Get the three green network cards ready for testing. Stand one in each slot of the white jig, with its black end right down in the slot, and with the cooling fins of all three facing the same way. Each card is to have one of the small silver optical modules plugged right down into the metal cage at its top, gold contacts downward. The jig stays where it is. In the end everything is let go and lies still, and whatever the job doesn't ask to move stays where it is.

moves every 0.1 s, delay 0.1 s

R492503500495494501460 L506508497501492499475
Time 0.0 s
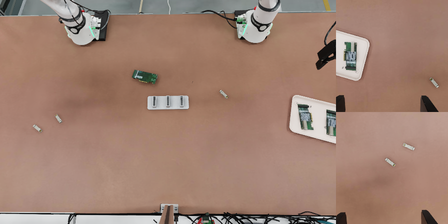C570 R339640330502600507402501517088e357595439 L621640332502600495400502501089e624591453

R484506499491488501460 L512515494501484499475
R477519500487483501460 L518522492502479498476
R474530506485481501460 L523526490501477498493
R479529512487485501471 L521521491501481498500
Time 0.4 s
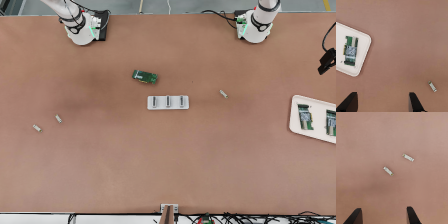C570 R335643326501600500400501506052e357594442 L623644331503600497401502488064e624591451

R483533516488485500479 L521520492500481498500
R486535516487484499492 L521518492500480498500
R488533513488485498500 L520517493500481497500
R488536512487485497500 L521518493500481497500
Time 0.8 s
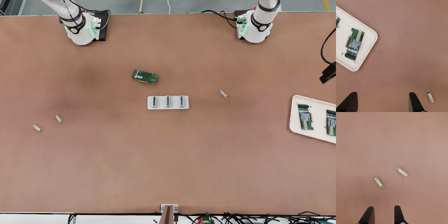C570 R327654326500599489400499491027e356592451 L628651329503600499405503469064e625591448

R488538511487485496500 L521519493500481497500
R488537510487485496500 L520518493500481498500
R488538510487486495500 L521519493500481498500
R488538509486486495500 L521519493500481497500
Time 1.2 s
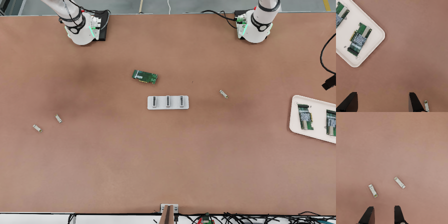C570 R322667327505598479403500476027e356591455 L632656327504600501412504453064e626592445

R487537508486485495500 L521519493501481497500
R487538508487485495500 L521519493501481497500
R487538507487486495500 L521519493500481497500
R486539505488486495500 L521518492500481497500
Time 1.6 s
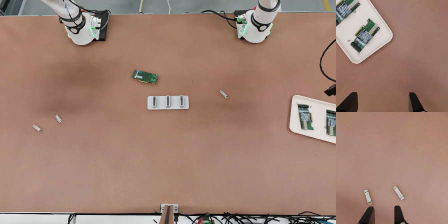C570 R318680328515594469408501461027e354591456 L637662325505600504422506437064e626593442

R489529502491490497500 L517513494500486497500
R488531499491491497500 L517513495500487497500
R488534496491490496500 L517513495500486497500
R486540495490488496500 L519515494500483496500
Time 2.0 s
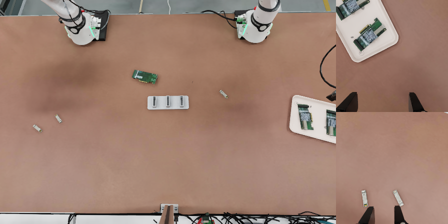C570 R314690330523590464414502450027e353592454 L641667324505600505432507427064e627594439

R485534496492491497500 L517512495500486497500
R483537496492491497500 L518514494500486497500
R484537496492491496500 L518514494500485497500
R483540495491489496500 L520516493500483496500
